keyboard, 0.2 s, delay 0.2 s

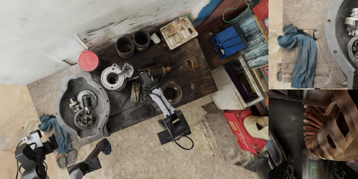R 109 1374 100, 12 98 19, 90 -18 39, 43. L -454 1082 -196, -17 88 45, 94 1 34, 93. Camera 1404, 0 100 5, 100 0 0

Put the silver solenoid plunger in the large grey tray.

R> w1 x43
